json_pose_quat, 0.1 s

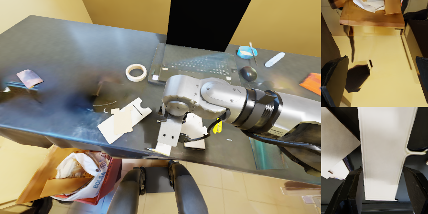R 276 -55 56, 13 -6 -99, 28 96 -2, 46. L 91 459 39, 6 33 -94, -98 19 0, 78. Camera 153 3 381, 45 -6 -89, -4 -100 5
{"right": {"position": [0.276, -0.055, 0.056], "rotation": [0.067, 0.138, 0.988, -0.020], "gripper": 0.046}, "left": {"position": [0.091, 0.459, 0.039], "rotation": [0.129, -0.626, 0.761, 0.109], "gripper": 0.078}}

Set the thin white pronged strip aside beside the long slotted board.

{"right": {"position": [0.285, -0.036, 0.064], "rotation": [0.075, 0.245, 0.967, -0.019], "gripper": 0.034}, "left": {"position": [0.090, 0.458, 0.038], "rotation": [0.128, -0.626, 0.762, 0.109], "gripper": 0.080}}
